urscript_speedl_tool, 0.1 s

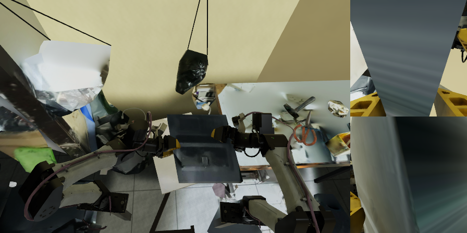R 201 711 362, -72 60 35, 65 76 5, 94. L 18 727 323, 94 35 3, 35 -94 3, 44. Camera 916, 2 83 55, 100 -2 0

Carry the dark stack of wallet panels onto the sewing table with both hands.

speedl(in_tool([0.015, 0.056, -0.070, 0.00, 0.04, 0.01]), a=5) # right
rq_move(0) # right
speedl(in_tool([-0.003, 0.032, 0.092, -0.03, 0.01, -0.01]), a=5) # left
rq_move(141) # left
